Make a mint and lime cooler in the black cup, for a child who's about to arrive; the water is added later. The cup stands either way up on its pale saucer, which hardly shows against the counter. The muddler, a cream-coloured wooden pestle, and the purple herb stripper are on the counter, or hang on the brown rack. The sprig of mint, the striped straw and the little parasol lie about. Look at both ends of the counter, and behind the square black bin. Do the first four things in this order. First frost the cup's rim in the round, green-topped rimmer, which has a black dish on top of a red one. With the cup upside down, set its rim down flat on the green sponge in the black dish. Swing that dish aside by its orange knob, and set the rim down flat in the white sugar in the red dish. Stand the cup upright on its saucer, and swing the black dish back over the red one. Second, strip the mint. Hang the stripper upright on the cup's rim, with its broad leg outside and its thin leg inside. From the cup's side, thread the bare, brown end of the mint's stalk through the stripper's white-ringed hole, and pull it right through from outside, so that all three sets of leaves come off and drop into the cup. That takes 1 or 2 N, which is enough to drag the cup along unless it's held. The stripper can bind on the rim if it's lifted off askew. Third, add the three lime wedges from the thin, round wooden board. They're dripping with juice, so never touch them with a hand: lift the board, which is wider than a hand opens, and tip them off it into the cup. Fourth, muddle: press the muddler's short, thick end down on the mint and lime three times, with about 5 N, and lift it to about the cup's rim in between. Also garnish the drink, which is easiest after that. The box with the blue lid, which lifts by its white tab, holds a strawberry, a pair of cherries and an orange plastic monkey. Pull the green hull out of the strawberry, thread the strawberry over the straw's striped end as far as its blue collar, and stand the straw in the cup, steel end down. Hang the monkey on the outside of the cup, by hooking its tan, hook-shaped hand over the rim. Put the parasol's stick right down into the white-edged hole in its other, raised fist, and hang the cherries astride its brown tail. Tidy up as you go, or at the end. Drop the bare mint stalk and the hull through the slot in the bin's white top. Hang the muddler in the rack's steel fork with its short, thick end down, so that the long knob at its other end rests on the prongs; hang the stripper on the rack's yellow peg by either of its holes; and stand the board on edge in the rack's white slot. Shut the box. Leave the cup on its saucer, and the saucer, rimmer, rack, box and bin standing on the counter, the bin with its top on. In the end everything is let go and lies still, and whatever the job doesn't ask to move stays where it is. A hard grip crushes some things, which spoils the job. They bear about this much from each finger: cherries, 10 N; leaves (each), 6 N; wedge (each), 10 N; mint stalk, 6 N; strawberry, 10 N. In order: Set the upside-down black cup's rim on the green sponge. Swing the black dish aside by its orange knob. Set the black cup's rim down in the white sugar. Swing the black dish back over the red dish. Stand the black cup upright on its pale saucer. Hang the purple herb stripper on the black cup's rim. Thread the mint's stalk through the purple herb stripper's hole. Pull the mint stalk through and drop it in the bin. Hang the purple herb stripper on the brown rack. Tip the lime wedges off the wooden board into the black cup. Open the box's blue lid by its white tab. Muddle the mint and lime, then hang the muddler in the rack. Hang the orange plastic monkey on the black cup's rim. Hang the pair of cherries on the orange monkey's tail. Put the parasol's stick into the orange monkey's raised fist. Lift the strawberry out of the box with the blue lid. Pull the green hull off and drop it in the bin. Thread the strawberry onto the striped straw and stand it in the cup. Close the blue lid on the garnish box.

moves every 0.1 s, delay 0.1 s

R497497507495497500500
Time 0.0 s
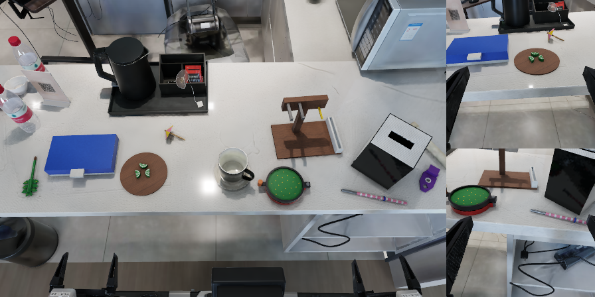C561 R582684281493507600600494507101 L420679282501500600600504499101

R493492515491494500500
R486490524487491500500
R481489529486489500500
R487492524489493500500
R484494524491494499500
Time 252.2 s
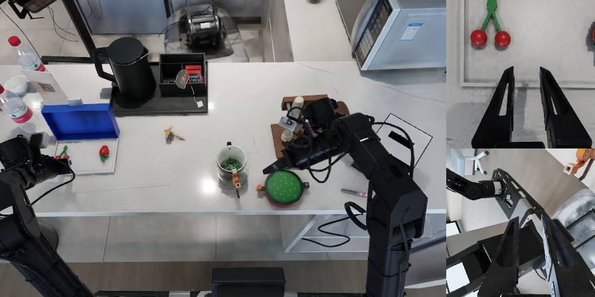C561 R520672328420558484551579534020 L374713356504579561599489508022

L487501500500502505500
L488501499500501504500
L490501499500501503500
L490501499500501503500
L490500500501501504500
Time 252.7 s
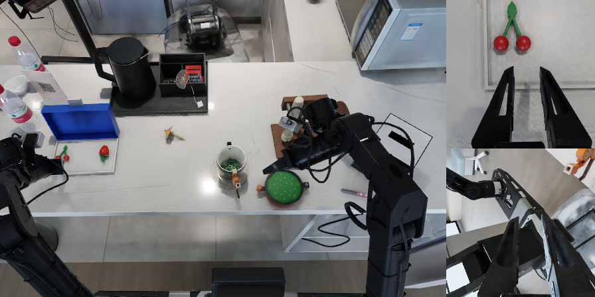C561 R520672328420558484551579534020 L368712356500578562600497504022

L491501499501501504500
L493502499
L496502498
L498502499
L498503499
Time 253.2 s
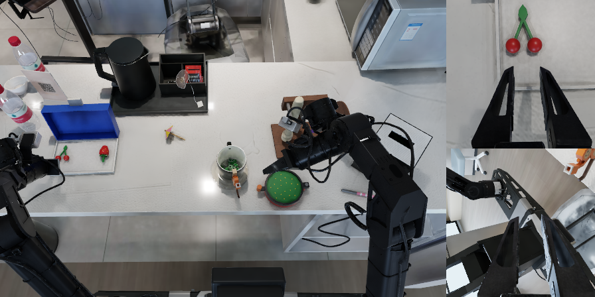C561 R520672328420558484551579534020 L366711356497577563600501503022

L498502499
L499502499
L499502499
L499502500
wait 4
L500500500500500500528
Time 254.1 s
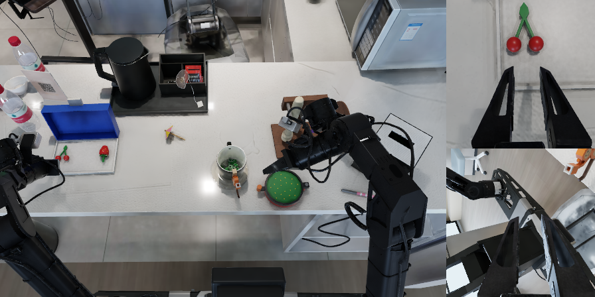C561 R520672328420558484551579534020 L365712356497578563600501503022

L500500500500500500528
L501508507498500499516
L502515512496499499500
L503520513496499498500
L506518511496500497500
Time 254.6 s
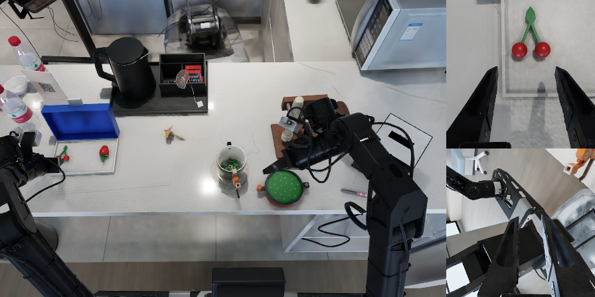C561 R520672328420558484551579534020 L364713358496578562600502505050

L504514509497500498500
L503511508
L503510507
L503509506
L503507506
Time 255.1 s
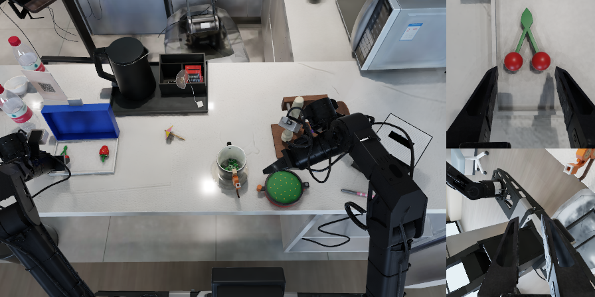C561 R520672328420558484551579534020 L365720362498581558600500505050

L502507506
L502507506
L502505504
L503503503
L502501502
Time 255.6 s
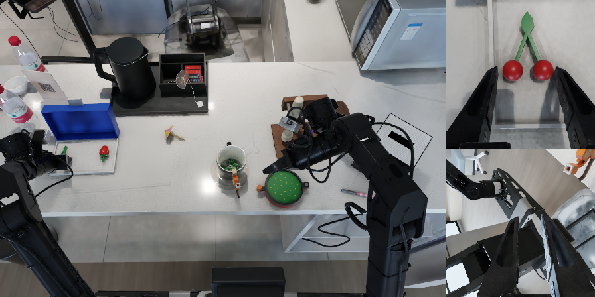C561 R520672328420558484551579534020 L365723364498581558600499505050

L503500501
L503501501
L502500501
L502500501
hold
L501501500500500500491
L501500500500500500491
hold
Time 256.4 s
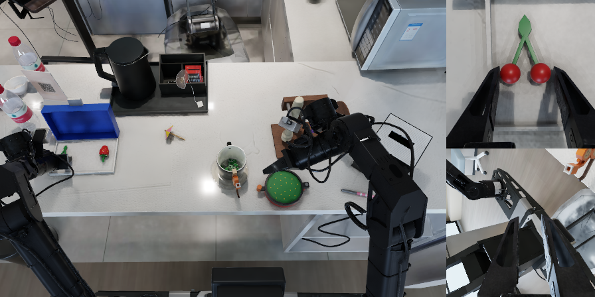C561 R520672328420558484551579534020 L365723364498581559600499504045

hold
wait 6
R488508501499499499500 L500494500
R476516502498499498500 L500488500
R468519500498498498500 L503476502501502500500
R467520498497497499500 L506465505502504501500
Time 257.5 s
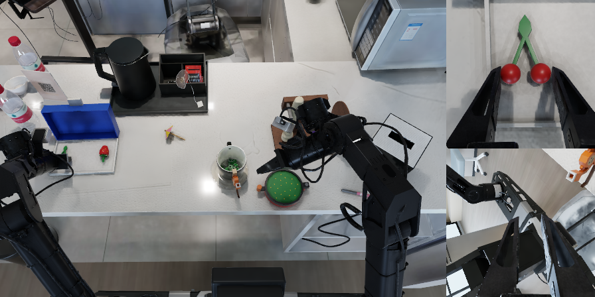C561 R515674329421559484552579532020 L366721364498582558600499505044

R480512498 L518469509503511502500
R492506499 L530478512503517502500
R499502501 L524489509501512501500
L525494507501512500500
L531495508502516501500
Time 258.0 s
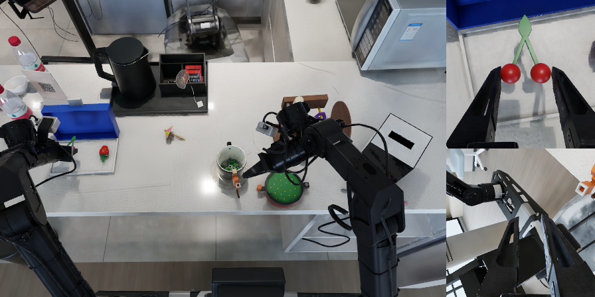C561 R508678328422559481552579532020 L375712367507581559599501487044

L523497506501511500500
L526496506502512500500
L531495506503517501500
L523496504502512500500
L525495504502512500500
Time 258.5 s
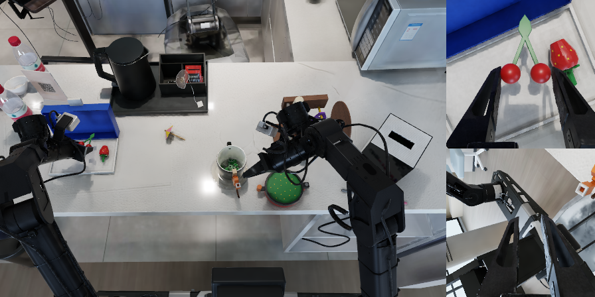C561 R508678328422559481552579532020 L389711370520580557593502464044

L531494504503516501500
L524495503502511500500
L526495503502512500500
L531494502503516500500
L524495502502511500500
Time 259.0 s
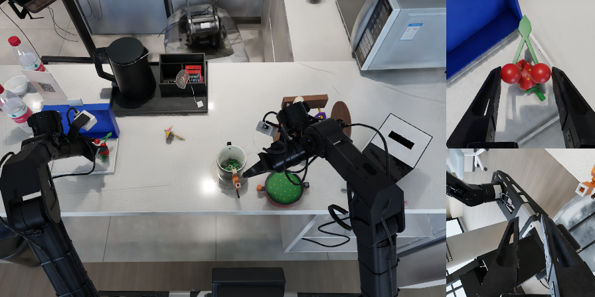C561 R508678328422559481552579532020 L401709371532578554583504444044

L526495501503512500500
L532494500504516500500
L523495500502511500500
L525494499503512500500
L531493498505516499500
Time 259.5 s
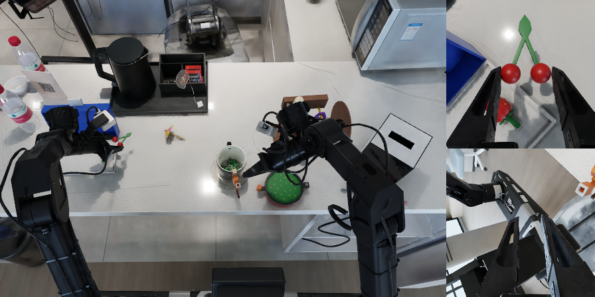C561 R508678329422559481552579532020 L413708371542577549570506429044

L523495498503511499500
L525494497503511499500
L531492496505516499500
L524493497504511499500
L526493496504511499500
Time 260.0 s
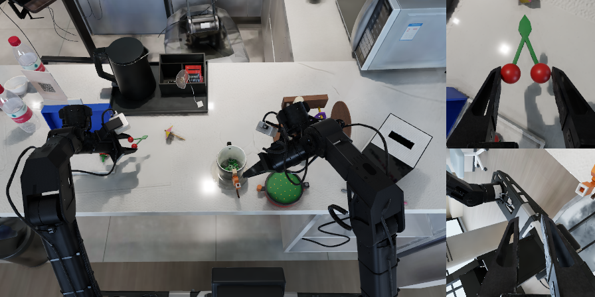C561 R508678329422559481552579532020 L426706369553573542552511416044

L531492494505516499500
L523494495503512499500
L525493495504511498500
L530493492505515498500
L523495494503511499500
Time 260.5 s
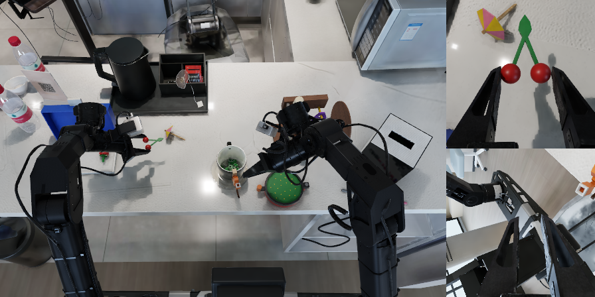C561 R508678329422559481552579532020 L438703367562570535535516408044

L524494493504511498500
L529492490506515497500
L522494492504511498500
L524493490504511498500
L529491488506515497500
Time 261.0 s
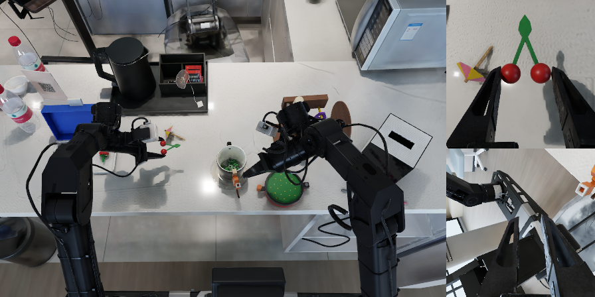C561 R508678329422559481552579532020 L451702362570567525515521403044

L522492491504511497500
L523492490504511497500
L527491486506515496500
L521493490504511497500
L522493489504511497500
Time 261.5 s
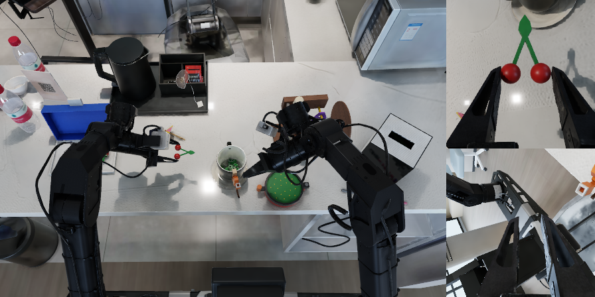C561 R508678329422559481552579532020 L464698356578561513493530405044

L526491485506514496500
L520493488504510497500
L522493486504511496500
L526490483506514494500
L520492487504510496500
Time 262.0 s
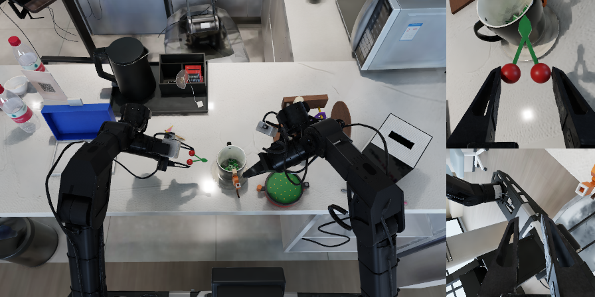C561 R508678329422559481552579532020 L474695350583556502477538411044

L520492486505510496500
L523490482507513494500
L518492485504510496500
L517492486503509496500
L516491487505509495500
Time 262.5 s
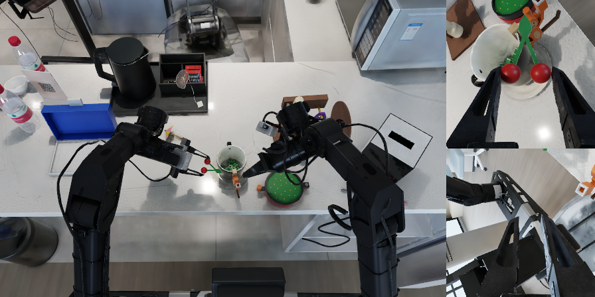C561 R508678329422559481552579532020 L484691342586550490464547419044

L515492487504509495500
L513493488503507496500
L510494492503505497500
L508495493503505497500
L507495494502504497500
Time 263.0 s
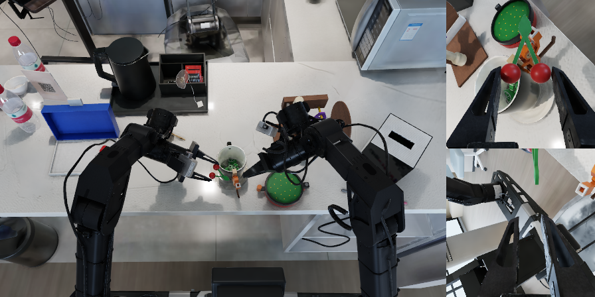C561 R508678329422559481552579532020 L490689337587546483458553426044

L506495494502504498500
L506496494502504498500
L506495495502503497500
L505496495502503497500
L503497497502502498500
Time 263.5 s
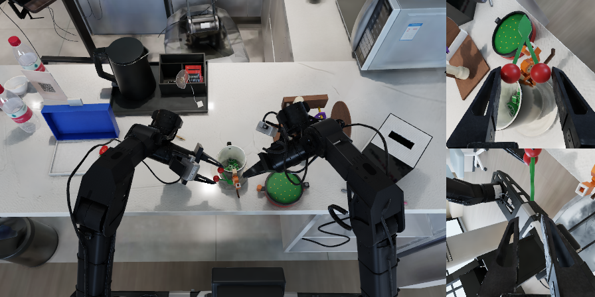C561 R508678329422559481552579532020 L492688334587544479455556430044

L502497499
L501497500
L500497500
L500498500
L500498500
hold
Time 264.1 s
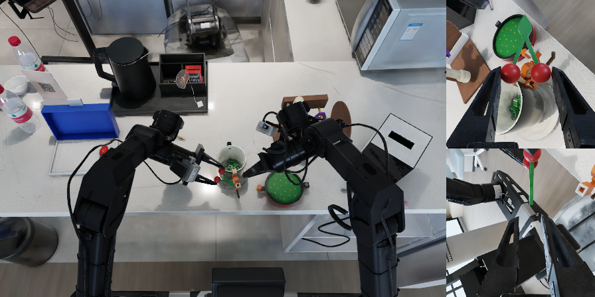C561 R508678329422559481552579532020 L493687333588543478455557431044

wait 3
R493507497
R487512495
R485514492500499501500
R489509493
R491505495
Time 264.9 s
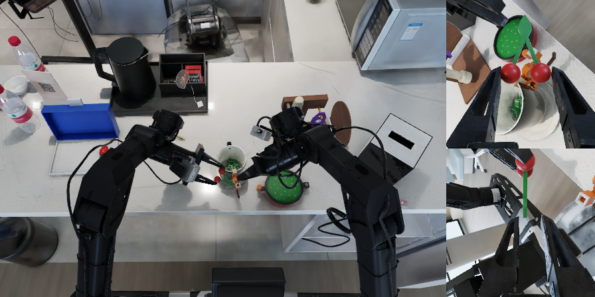C561 R504683328421559481552580531020 L493687333588543478455557432044

R491504496
R492505495
R493505495
R493504496
R492503496
